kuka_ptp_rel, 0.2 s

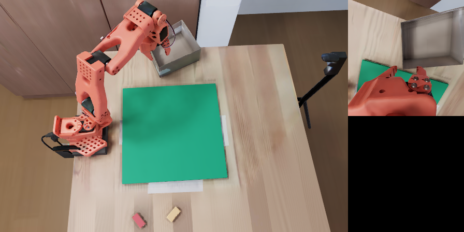R joints -48 21 -24 91 -26, 165 175 91, 1 -1 -100, 95 32 1, 32. Camera 184 -202 664, 2 35 -94, 100 -5 0

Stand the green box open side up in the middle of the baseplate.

PTP_REL {A1 -0.99, A2 2.76, A3 -3.07, A4 0.33, A5 -1.04}
GRIP(32.5)
